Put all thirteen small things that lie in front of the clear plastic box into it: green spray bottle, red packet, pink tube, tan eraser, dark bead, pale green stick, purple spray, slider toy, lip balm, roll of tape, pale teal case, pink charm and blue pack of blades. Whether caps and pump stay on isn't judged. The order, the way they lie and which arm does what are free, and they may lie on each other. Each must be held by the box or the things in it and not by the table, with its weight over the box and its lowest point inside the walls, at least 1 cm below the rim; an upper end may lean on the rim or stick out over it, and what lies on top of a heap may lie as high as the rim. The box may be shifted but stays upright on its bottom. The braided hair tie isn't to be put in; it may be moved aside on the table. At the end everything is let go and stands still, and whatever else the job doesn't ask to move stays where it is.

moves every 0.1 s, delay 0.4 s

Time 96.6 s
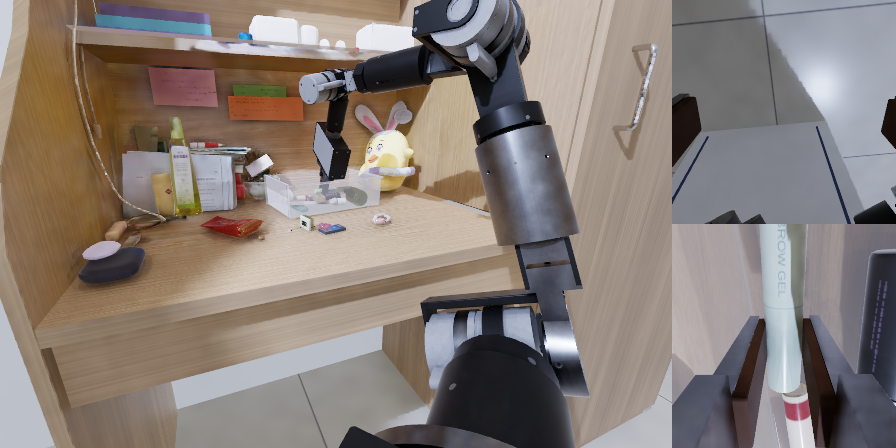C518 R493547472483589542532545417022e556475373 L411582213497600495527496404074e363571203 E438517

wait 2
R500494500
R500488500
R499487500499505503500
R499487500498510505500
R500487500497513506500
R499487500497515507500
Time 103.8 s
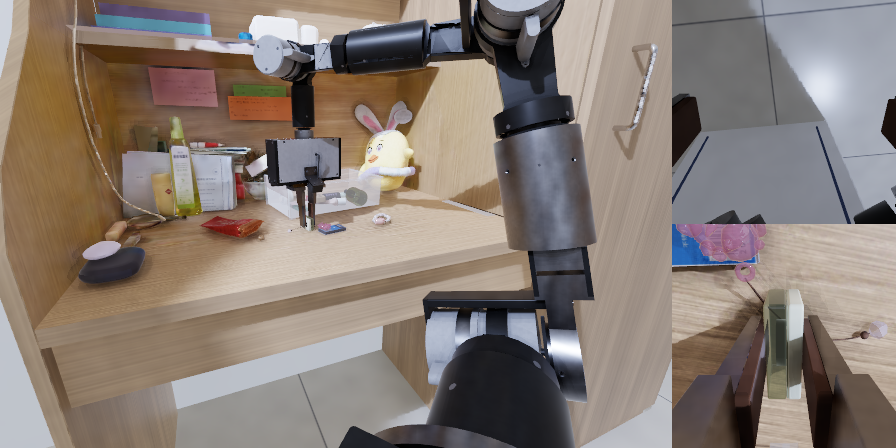C518 R487552410500600500415500447013e556472363 L411582213497600495527496404074e363571203 E438517

R500487500
R500487500
R499487500
R499487500
R500487500
R500487500
R499487500
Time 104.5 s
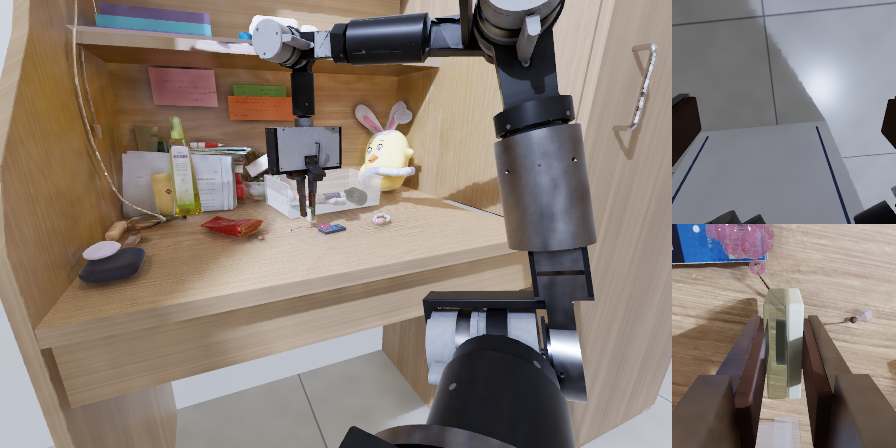C518 R487545410500600500415500447013e556472362 L411582213497600495527496404074e363571203 E438517

R499487501
R499487501
R499487500
R500487500
R500487500
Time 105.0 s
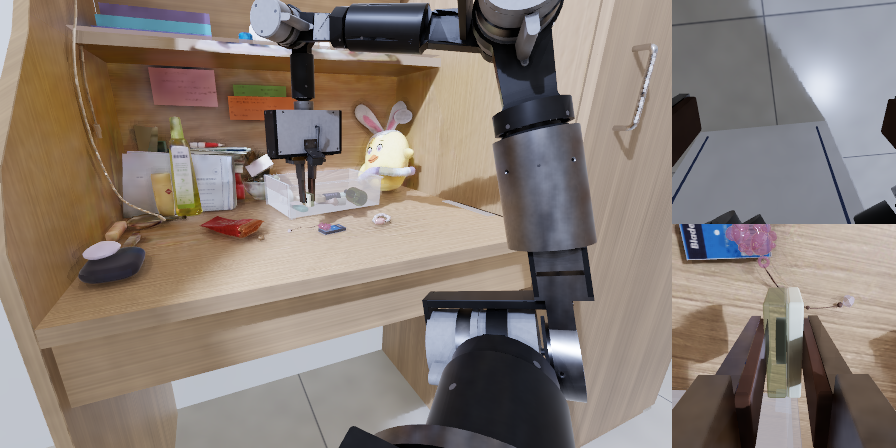C518 R487537410500600500415500447013e555472362 L411582213497600495527496404074e363571203 E438517

R499487500
R499487500
R499493500
hold
hold
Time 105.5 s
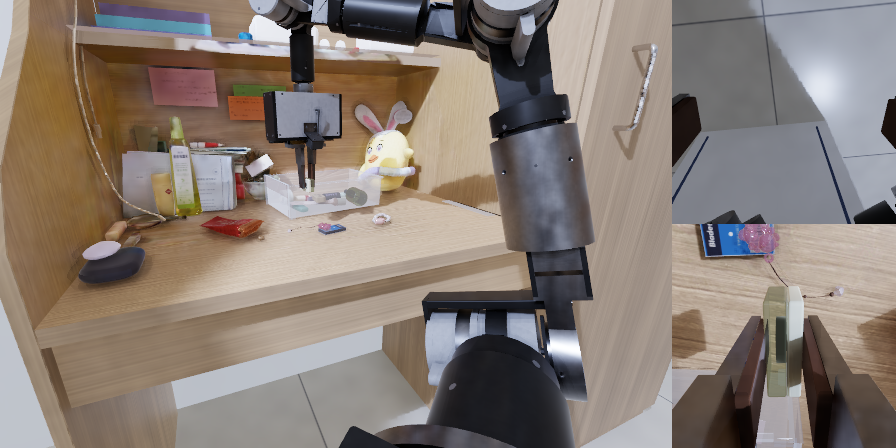C518 R487530410500600500415500447013e554472362 L411582213497600495527496404074e363571203 E438517

hold
R496500510501499501500e498501504
R488500535505495504500e492503511
R481501563510492507500e486506518
R481500580514491506500e482509523
R486498583516491504500e481510524
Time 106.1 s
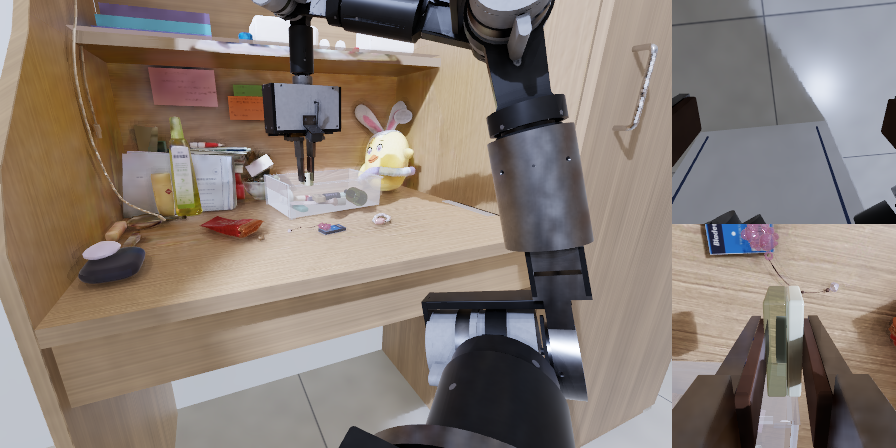C518 R486528412499600501415500447013e551473364 L411582213497600495527496404074e363571203 E438517

R492498571514492502500e485509520
R498499544509495500500e490507513
R500500516503499500500e496503505
R500500503
hold
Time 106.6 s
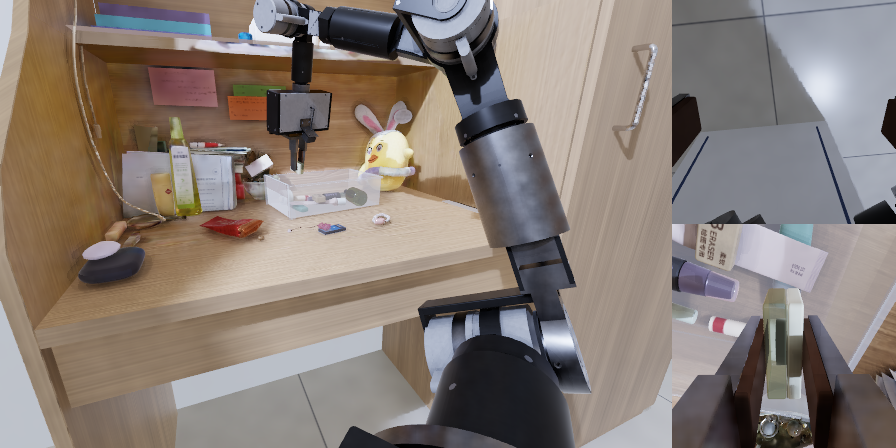C518 R478527452488596526426509433013e544476372 L411582213497600495527496404074e363571203 E438517

hold
hold
R500506500
R500511500
R501512500
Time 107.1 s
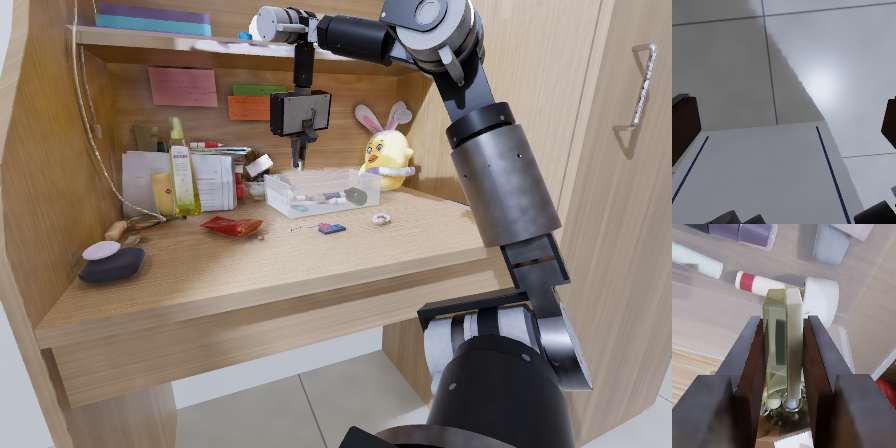C518 R478527456488595528427511433013e543477375 L411582213497600495527496404074e363571203 E438517

R501512500
R501512500
R501512500
R501512499
R500512499
R500512500
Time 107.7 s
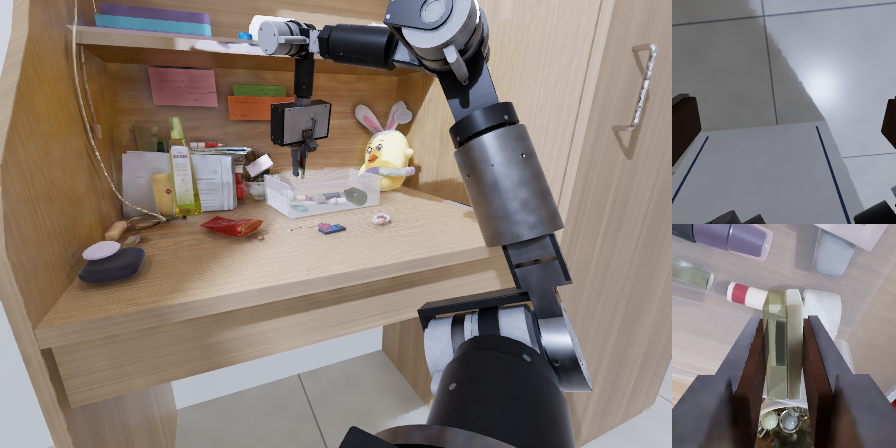C518 R478533456488595528427511433013e544477375 L411582213497600495527496404074e363571203 E438517

R501512500
R501512500
R500512500
R500510500
R501508500
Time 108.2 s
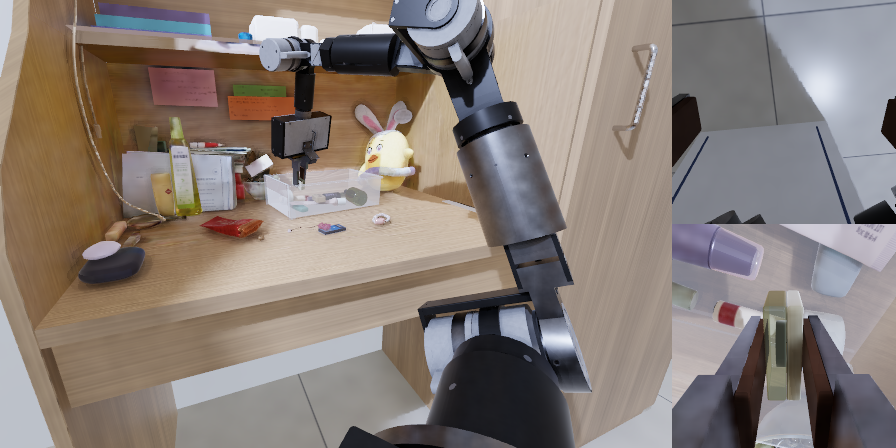C518 R478540456488595528427511433013e546477375 L411582213497600495527496404074e363571203 E438517

R501504500500500499514
R500500500500500499509
hold
hold
hold
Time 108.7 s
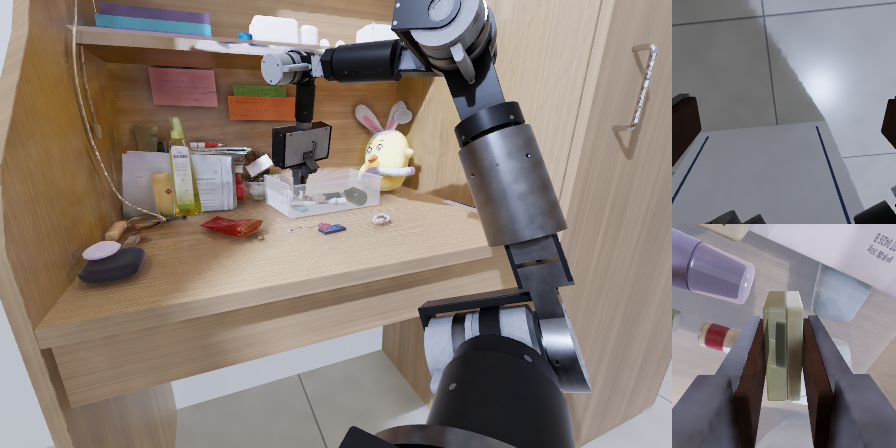C518 R478545456488595528427511433021e546477375 L411582213497600495527496404074e363571203 E438517

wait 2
R500494500
R500489500
R500488500
R500487500
R499487500500500501504
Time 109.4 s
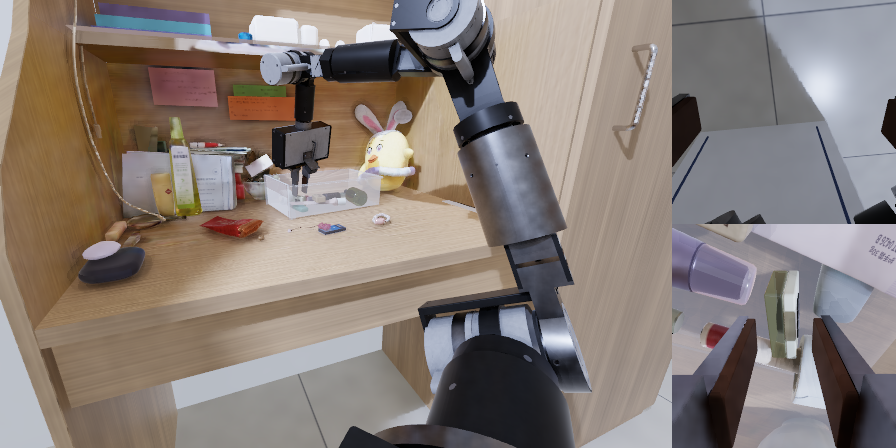C518 R479544456489595528427511433023e546477375 L411582213497600495527496404074e363571203 E438517

R499487500
R500487500500500500505
R500488500
R499488500500500500505
R499487500
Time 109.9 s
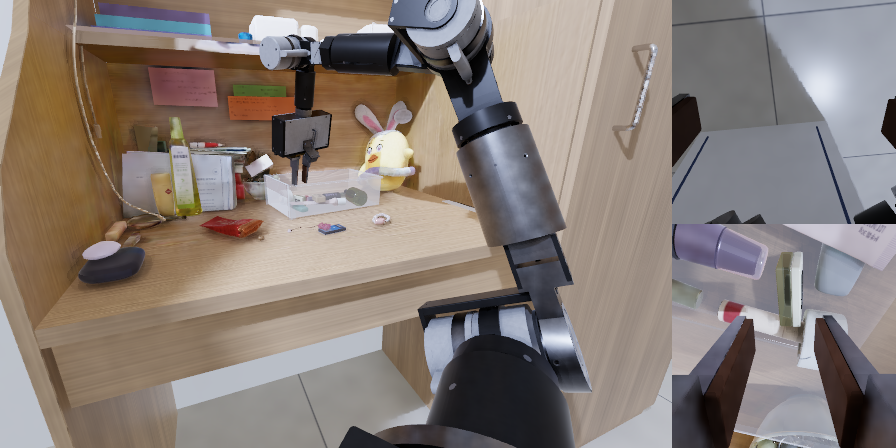C518 R479536456488595528427511433026e545477375 L411582213497600495527496404074e363571203 E438517

R500487500501500500505
R500487500
R500487500500500500505
R499488501
R499493500
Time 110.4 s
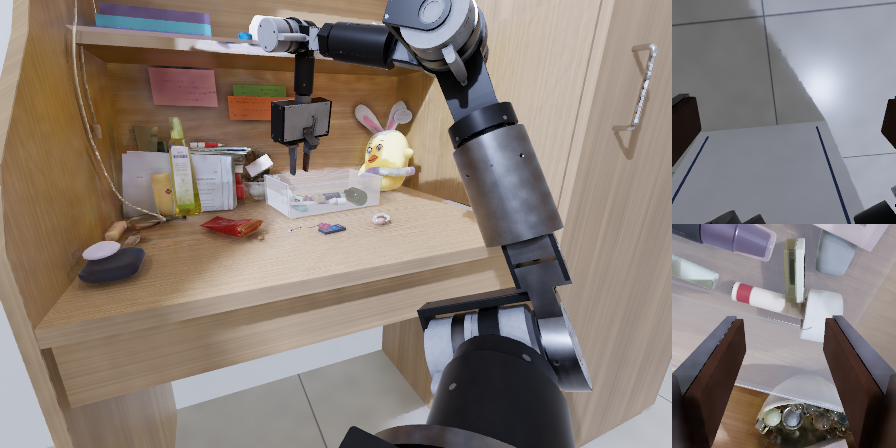C518 R479530456489595529427511433035e543477375 L411582213497600495527496404074e363571203 E438517

hold
hold
hold
R502502489497501500500e505498497
R508507459492504500500e517492486
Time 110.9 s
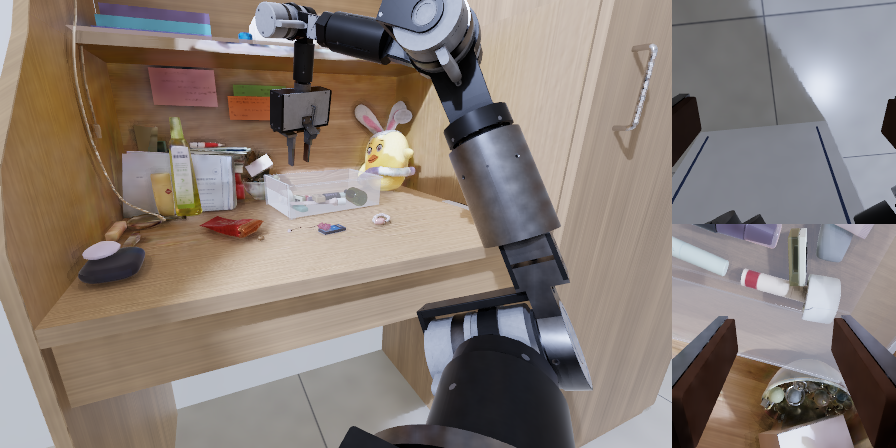C518 R479525456489595529427512433040e543477374 L411582213497600495527496404074e363571203 E438517

R518512427487507499500e531487473
R530514409484510497500e539486466
R537515409485511494500e541489465
R536513424489509493500e535493470
R525508453494505496500e524496480
R510502483e510499492
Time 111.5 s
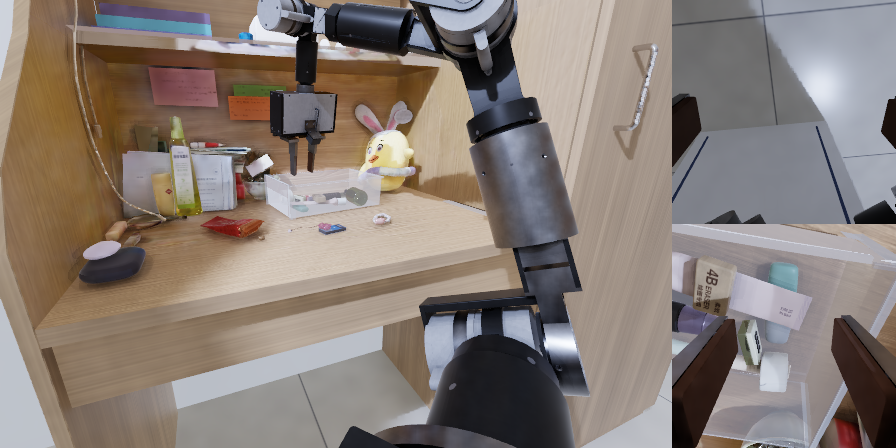C518 R486530427493599511420501441040e552474366 L411582213497600495527496404074e363571203 E438517

R502500498
hold
hold
hold
R500506500
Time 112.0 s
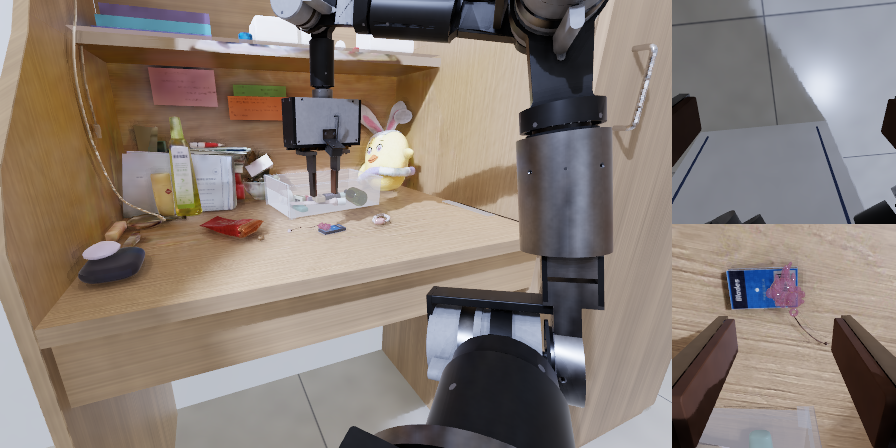C518 R496534405500600500415500448040e563471355 L411582213497600495527496404074e363571203 E438517

R500512500
R501513499
R501513499
R501513500500499500500
R501513500
R501513499
R501513499
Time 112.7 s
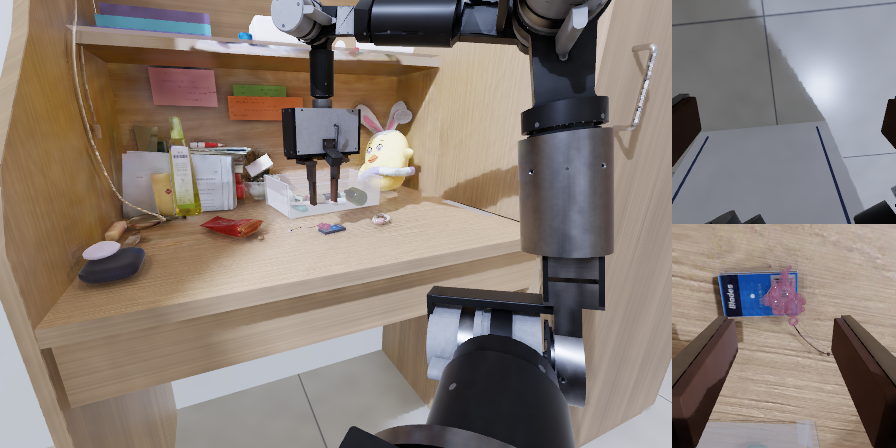C518 R496540404500600500415500448040e564471356 L411582213497600495527496404074e363571203 E438517

R501513500
R501513500
R501511500
R500508500
R500506500
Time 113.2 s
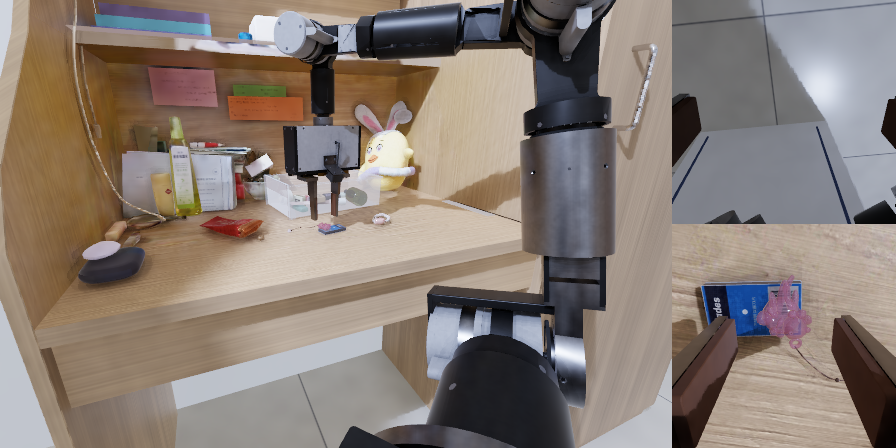C518 R496547404500600500415500447040e565471356 L411582213497600495527496404074e363571203 E438517

R501504500
R500502500500499500494
R500500500500499500494
R500500500500500500488
R500500500500500500488
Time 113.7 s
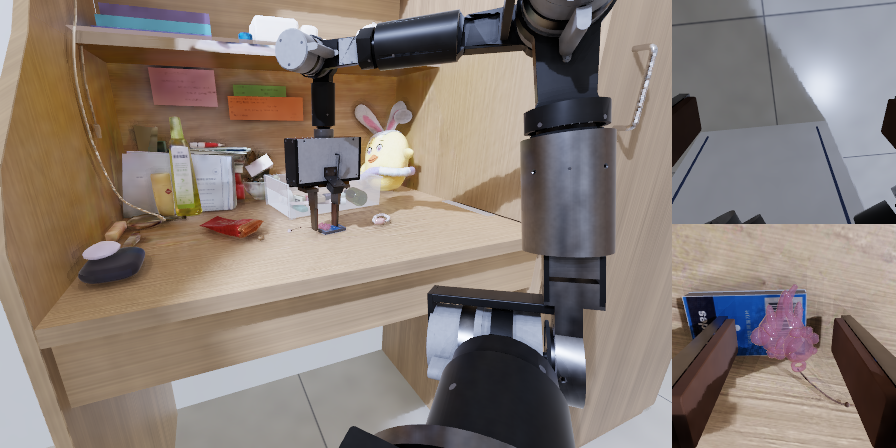C518 R496551404500600500415500447040e566471356 L411582213497600495527496404074e363571203 E438517

R500500500500500500488
R500500500500500500488
R500500500500500500489
R500500500500500500494
R500500500500500500494
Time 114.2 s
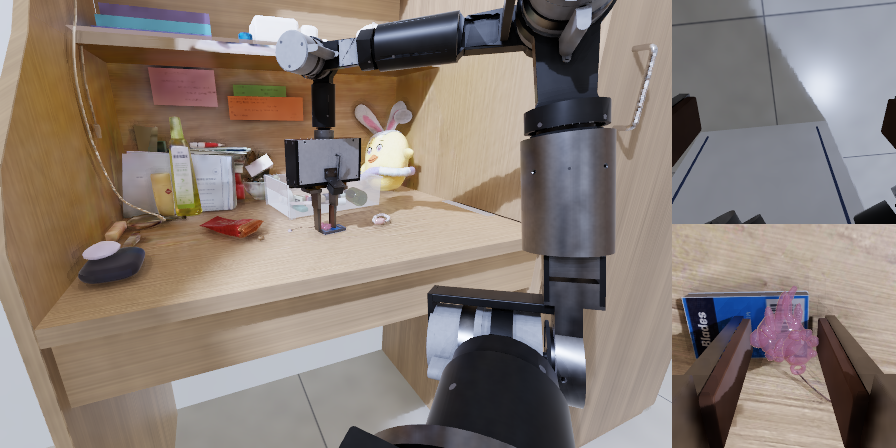C518 R496551404500600500416500446026e566471356 L411582213497600495527496404074e363571203 E438517

R500495500500500500494
R500489500500500500504
R500487500
R500487500500502500500
R499487500500505500500
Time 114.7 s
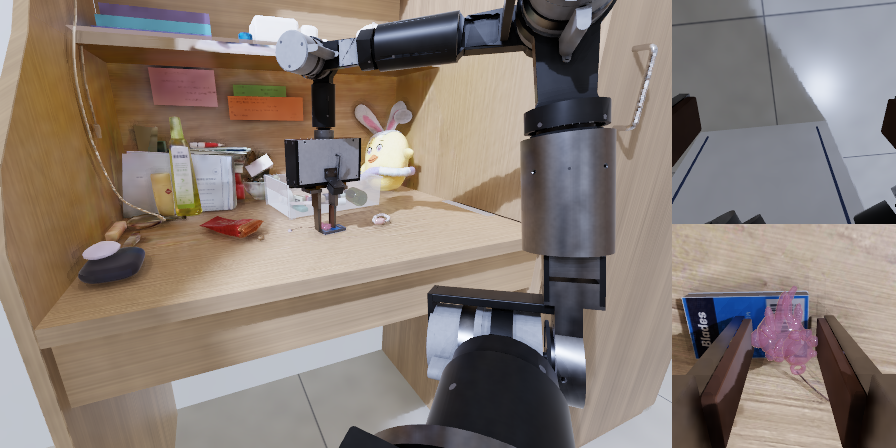C518 R496551404500600500416500446026e565471356 L411582213497600495527496404074e363571203 E438517

R499488500500507500500
R500488501500508500500
R500487501500508500500
R499487500500507500500
R499488500500507500500
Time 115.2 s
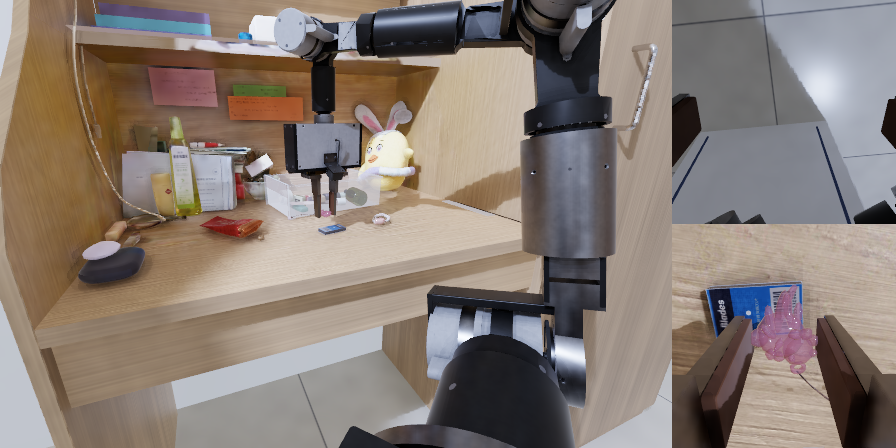C518 R496543404500600500412500452026e564471355 L411582213497600495527496404074e363571203 E438517

R500488500500508500500
R500487500501508500500
R500487500501507500500
R500488500500507500500
R499488501500508500500
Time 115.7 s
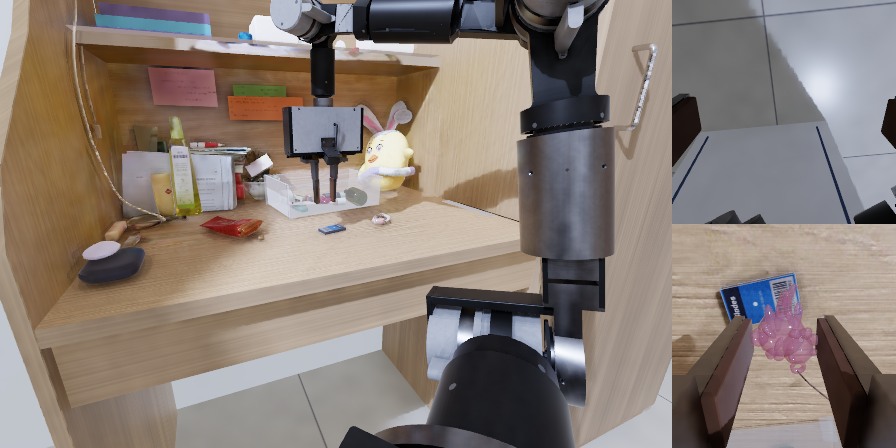C518 R496536404500600499406500466026e562470352 L411582213497600495527496404074e363571203 E438517

R499487501500508500500
R500493500500504500500
hold
hold
hold
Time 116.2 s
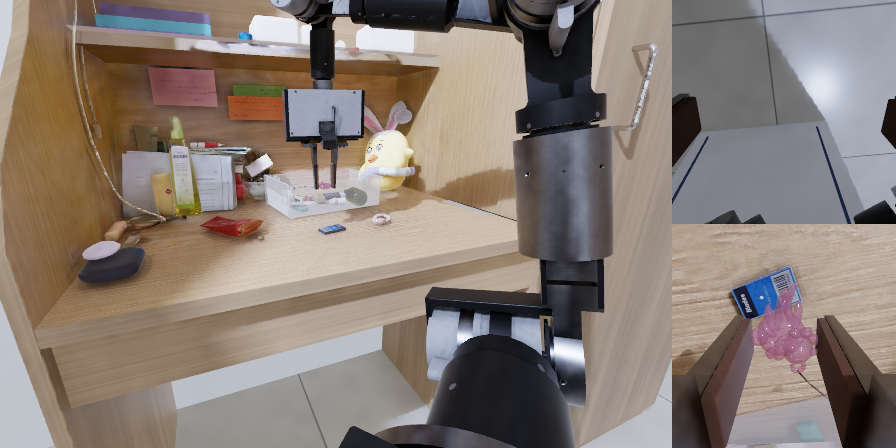C518 R496529404500600500402500480026e559469351 L411582213497600495527496404074e363571203 E438517

R493499512501503501500e494501507
R476497541505509503500e481505525
R462497571509516506500e468510542
R459500584510521507500e463516549
R468503578509520506500e466518545
R481504552505513504500e479514529
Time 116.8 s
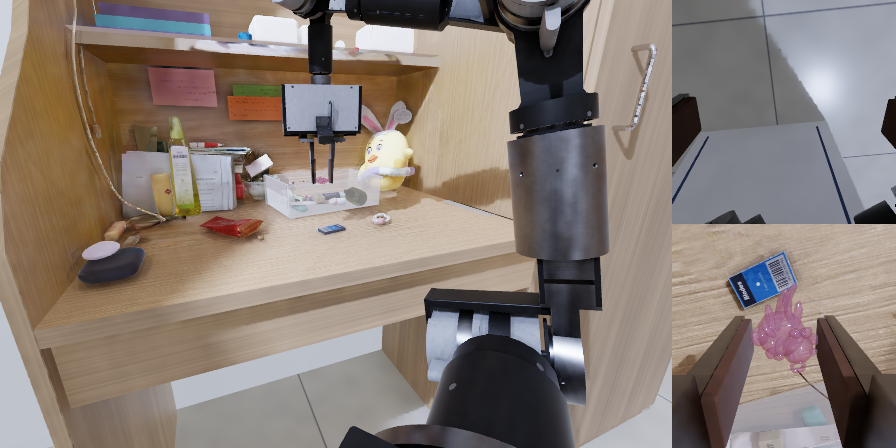C518 R492528413498600504401499488026e555471356 L411582213497600495527496404074e363571203 E438517

R494503519501505501500e492506512
R499502503
hold
hold
hold
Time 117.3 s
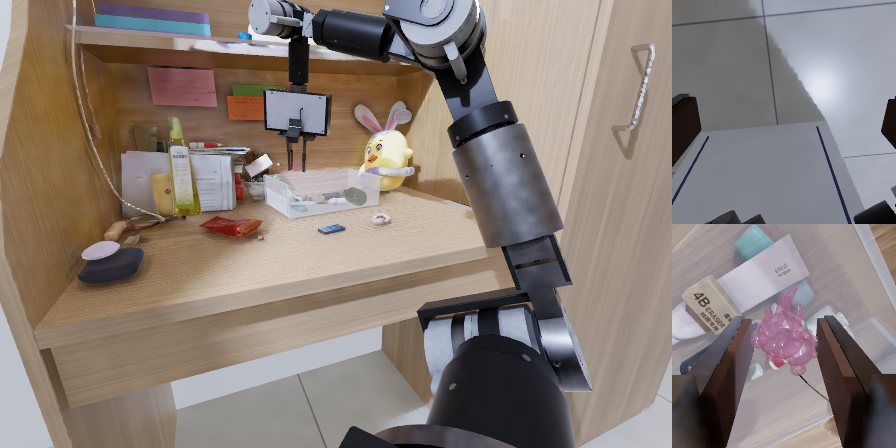C518 R478528445493598519402490515026e542477373 L411582213497600495527496404074e363571203 E438517

R500505500
R500510500
R500511500
R500511500
R501511500
R501511500
R501512500
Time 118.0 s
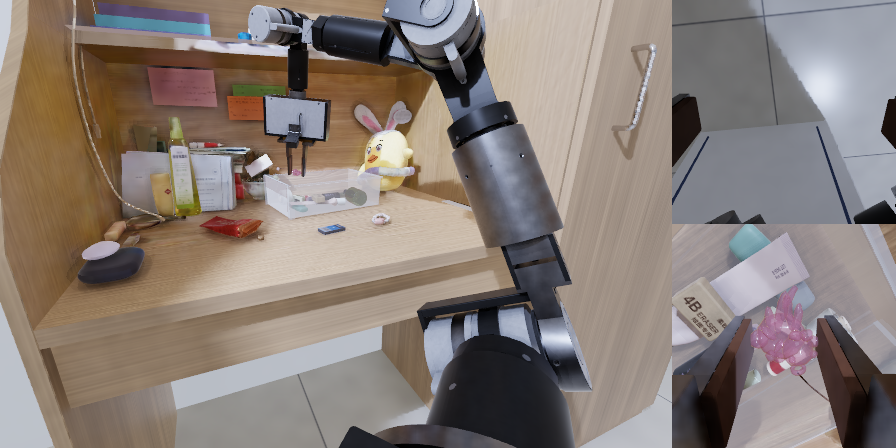C518 R478532445493598519402490515026e543477374 L411582213497600495527496404074e363571203 E438517

R501512500
R500511500
R500511500
R501511500
R501511500
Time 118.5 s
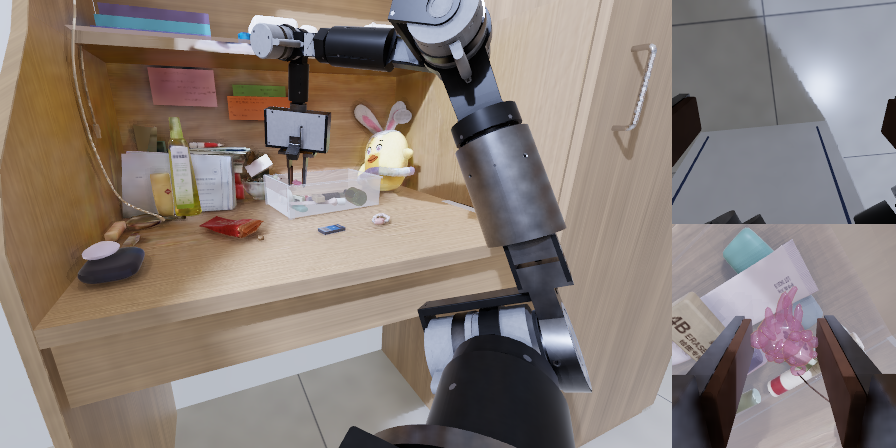C518 R478538445493598519402490515026e544477374 L411582213497600495527496404074e363571203 E438517

R501510500
R501508500
R500503500500500500514
R500500500500500500509
hold
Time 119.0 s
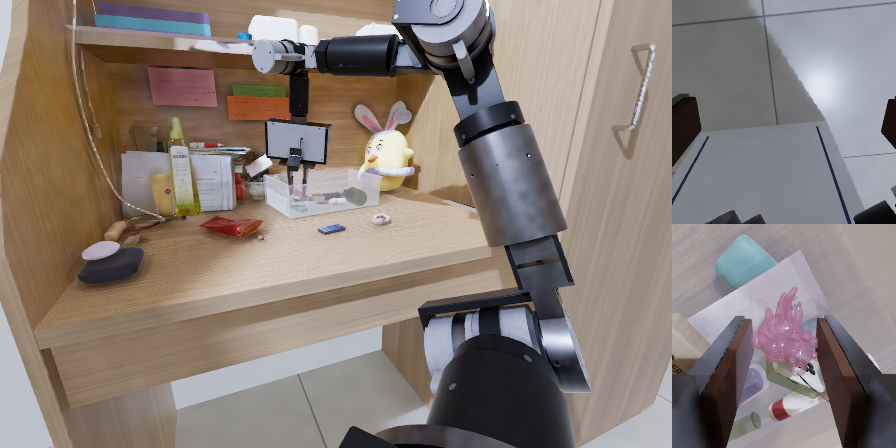C518 R478544445493598519402490515026e546477374 L411582213497600495527496404074e363571203 E438517

hold
hold
hold
hold
R500495500
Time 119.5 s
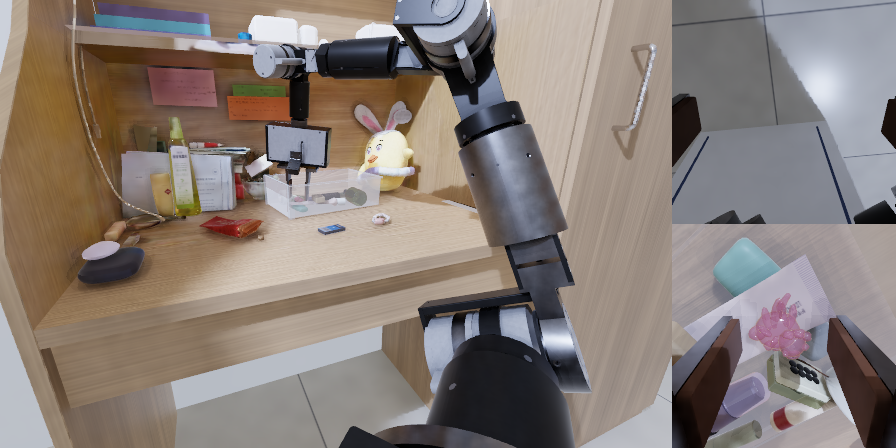C518 R478545445493598519402490515036e546477374 L411582213497600495527496404074e363571203 E438517

R500490500
R500488500
R499488500
R499488500500505502500
R499489500500509502500
R500488500499510502500
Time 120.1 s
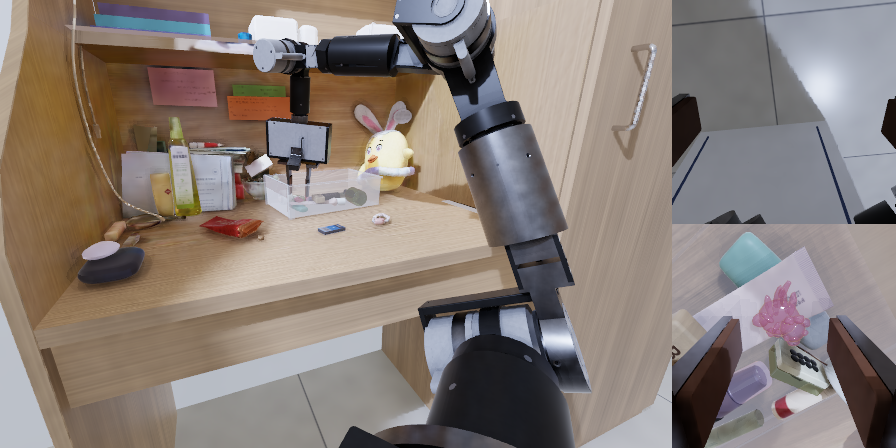C518 R479542446493598519402490515036e545477374 L411582213497600495527496404074e363571203 E438517

R500488500499510502500
R500489500499510502500
R499489500499510502500
R499488500500510502505
R500488500500510502505
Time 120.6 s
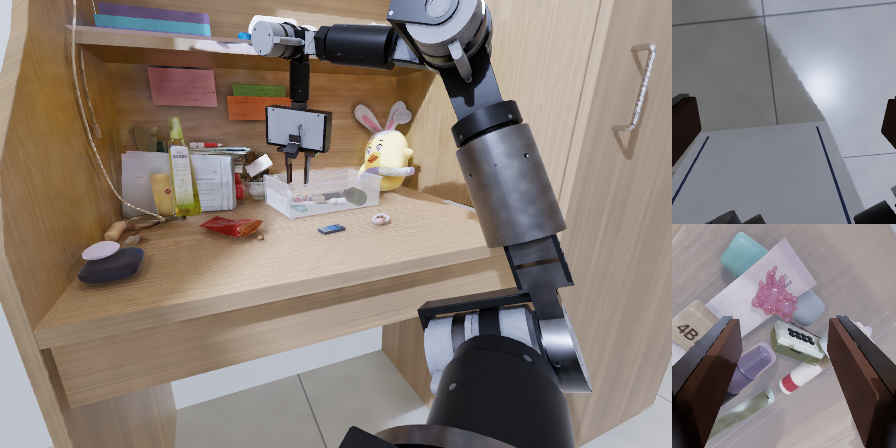C518 R479535445492598519406487530036e543476373 L411582213497600495527496404074e363571203 E438517

R500488500499510502500
R499489500499510502500
R499489501499510502500
R500488501499510502500
R500494500500505501500
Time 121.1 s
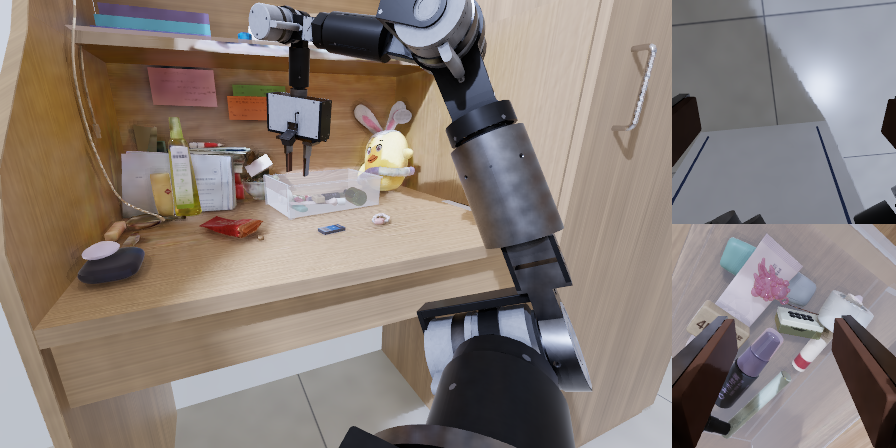C518 R479528445492598519414483549040e541476372 L411582213497600495527496404074e363571203 E438517

hold
hold
hold
hold
R502501495499502500500e502499498
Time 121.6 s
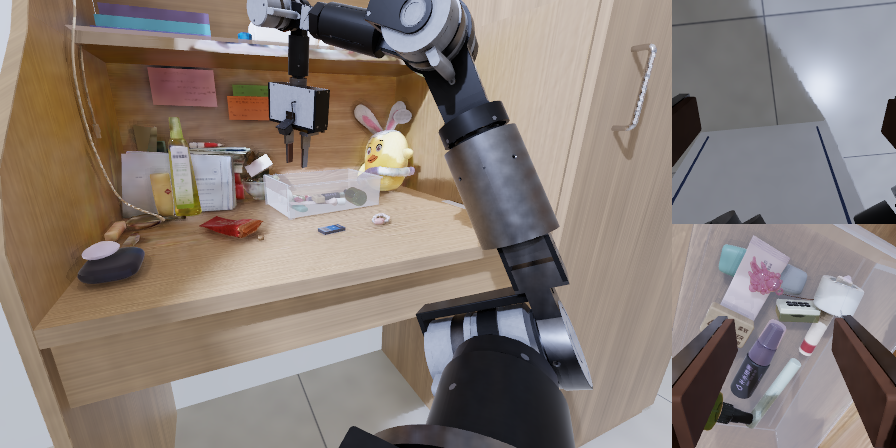C518 R478524445492598519421482559040e539476371 L411582213497600495527496404074e363571203 E438517

R509504481496505500500e512495493
R517508464493509500500e525491485
R524511451492512500500e535489479
R530513444491513499500e541490476
R534515443492513498500e541493476
R533515449494512497500e538495477
R527512460495510497500e529498482
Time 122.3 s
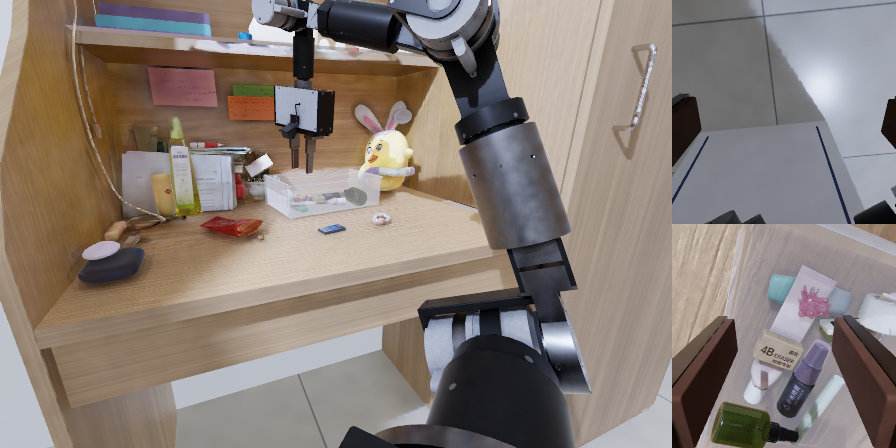C518 R485528431494599511431488571040e548474365 L411582213497600495527496404074e363571203 E438517

R517508476497506498500e517499489
R506503491e507500496
hold
hold
hold
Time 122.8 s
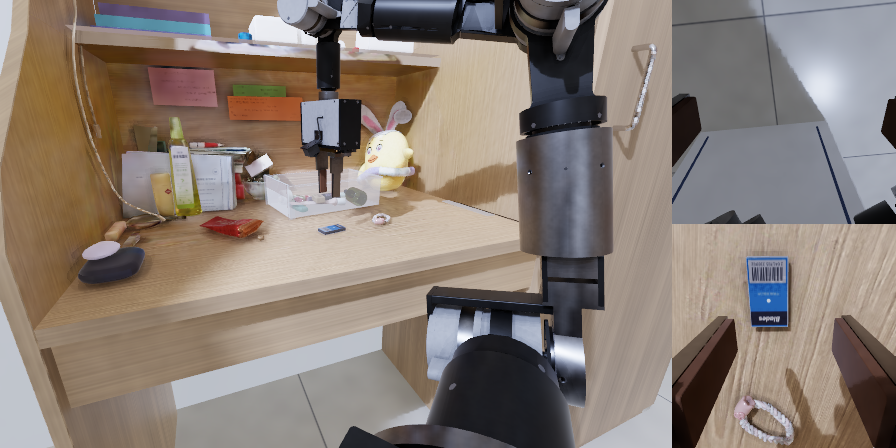C518 R500536406500600500446500584040e564471355 L411582213497600495527496404074e363571203 E438517

hold
R500505500
R500510500
R501511500
R501511500
R500511500
R500511500
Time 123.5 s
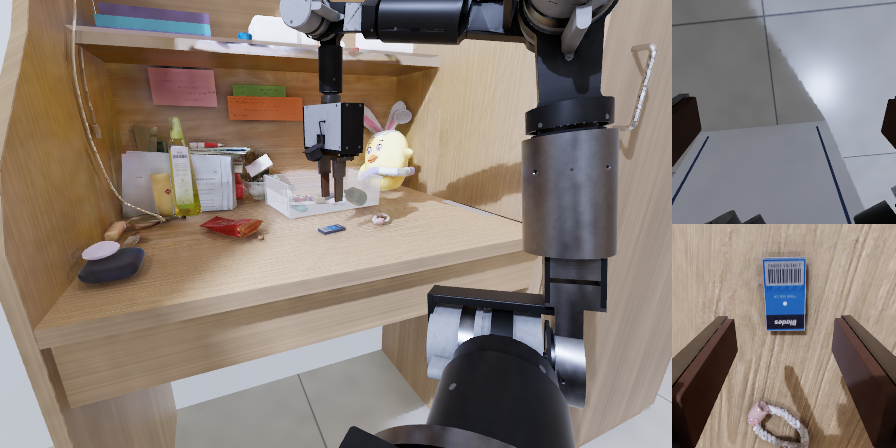C518 R500538406500600500446500584040e565471354 L411582213497600495527496404074e363571203 E438517

R500512500
R500512500
R501511500500499500500
R501511500
R500511500
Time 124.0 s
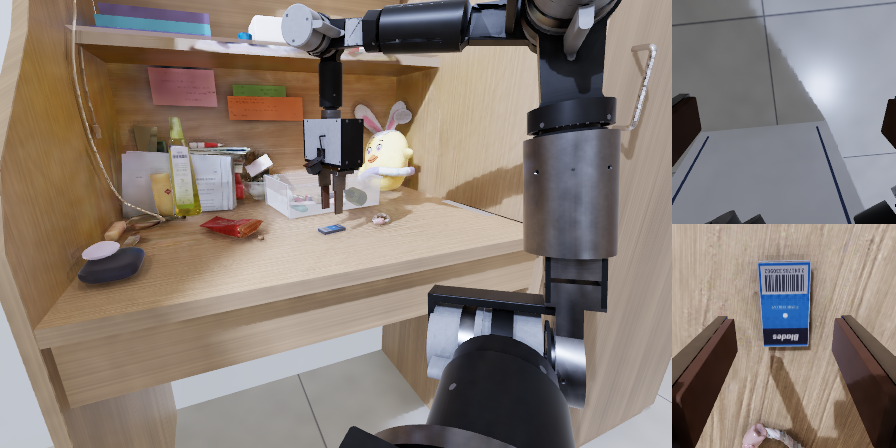C518 R499544406500600500446500584040e566471355 L411582213497600495527496404074e363571203 E438517

R500511500
R500510500
R500508500
R500506500
R501504500
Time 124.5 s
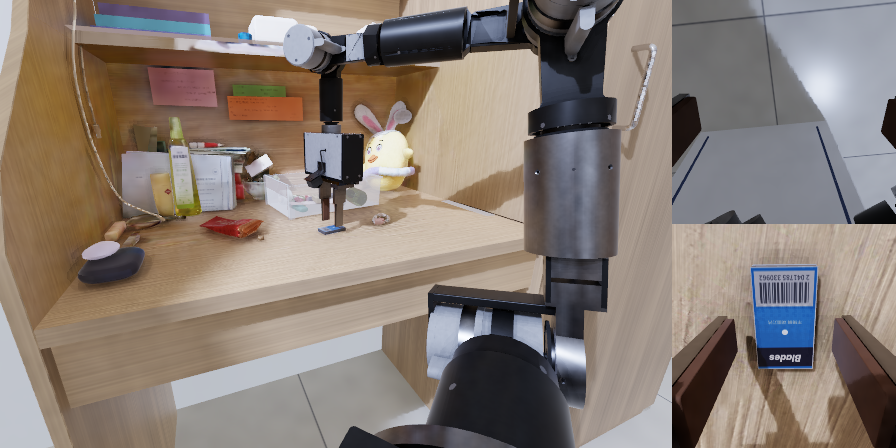C518 R499550406500600500446500584040e567471355 L411582213497600495527496404074e363571203 E438517

R501502500500500500494
R500501500500500500494
R500500500500500500488
R500500500500500500488
R500500500500500500490
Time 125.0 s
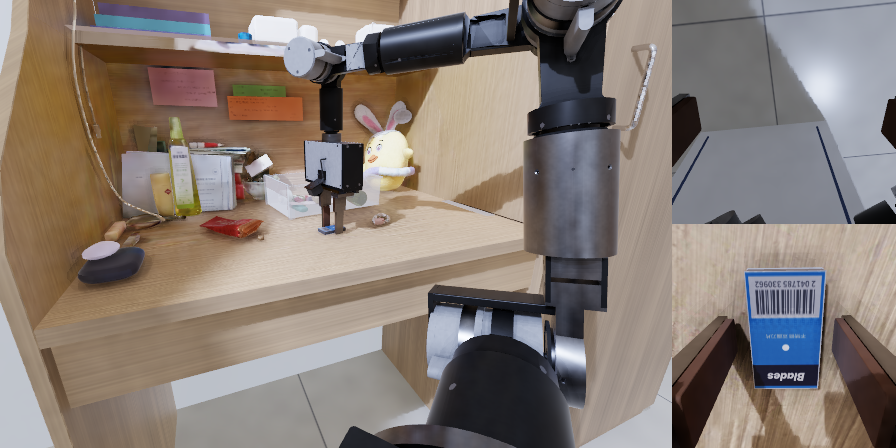C518 R500553406500600500446500584038e567471355 L411582213497600495527496404074e363571203 E438517

R500500500500500500492
R500500500500500500494
R500500500500500500494
R500495500500500500504
R500489500
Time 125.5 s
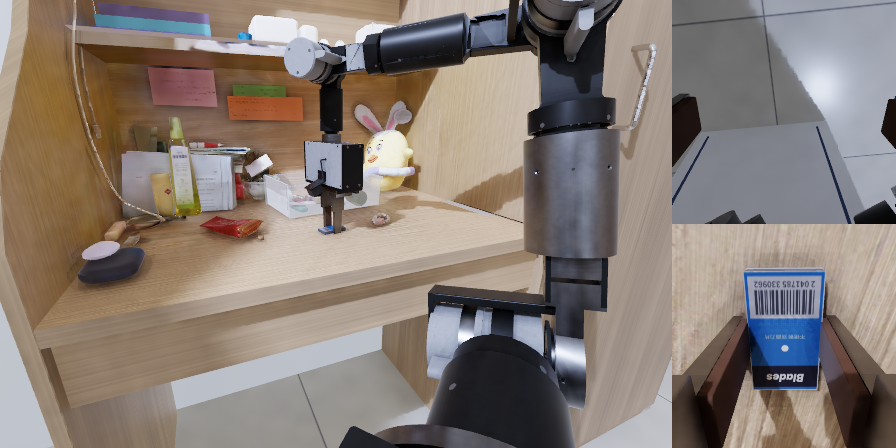C518 R500553406500600500446500584028e567471355 L411582213497600495527496404074e363571203 E438517

R499488500500499500500
R499488500
R500488500500498500500
R500488500
R499488500500498500500
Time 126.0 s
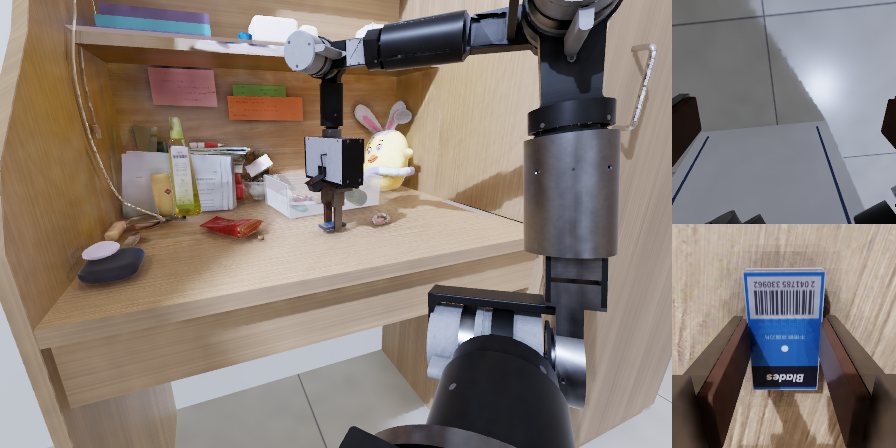C518 R500550406500600500445500584028e567471355 L411582213497600495527496404074e363571203 E438517

R499488500
R499488500500498500500
R499488500
R500488500500498500500
R500488500
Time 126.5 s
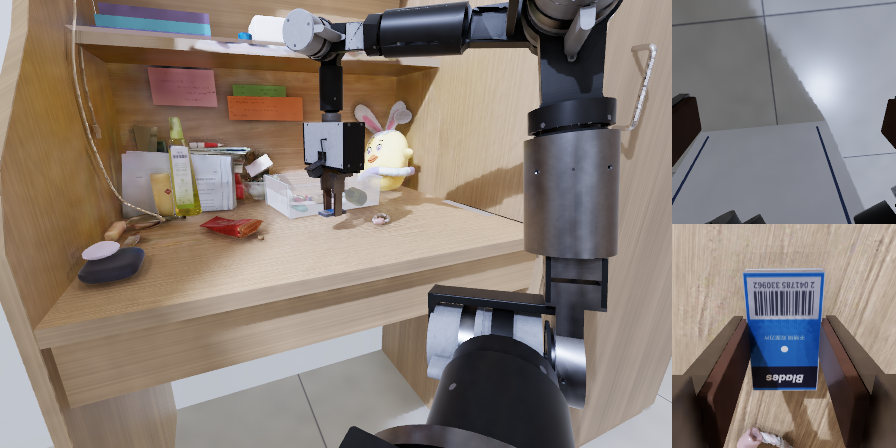C518 R500543406500600500443500582027e567471355 L411582213497600495527496404074e363571203 E438517

R499488500500499501500
R499488500500498501500
R500488500
R500488500501498500500
R499488500
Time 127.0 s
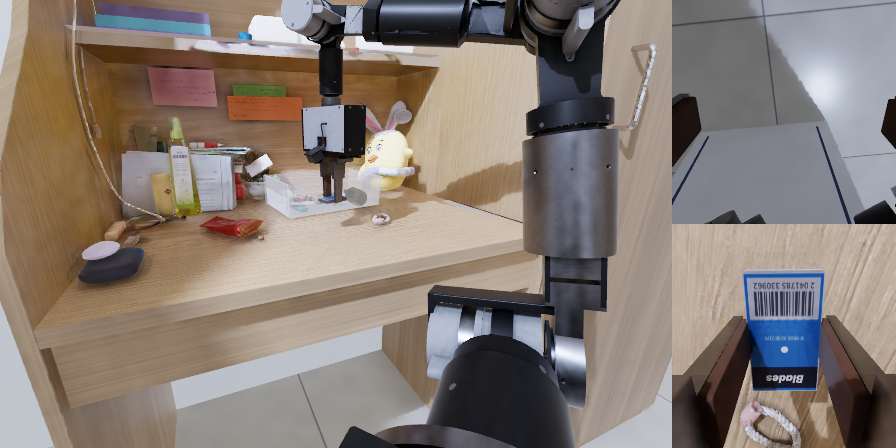C518 R500536406500600499441500581027e566471355 L411582213497600495527496404074e363571203 E438517

R499488500500498500500
R499493500
hold
hold
hold
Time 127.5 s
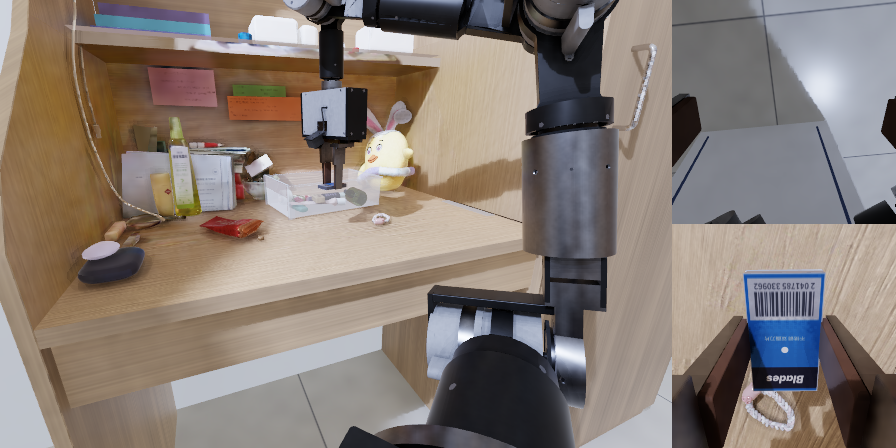C518 R500529406500600500438500578028e565471355 L411582213497600495527496404074e363571203 E438517

R499500505e499500502
R494501519502498503500e496501505
R490502537505495506500e495501509
R490502552508493507500e493503514
R490501564511492507500e491503517
R494500573513491506500e489504519
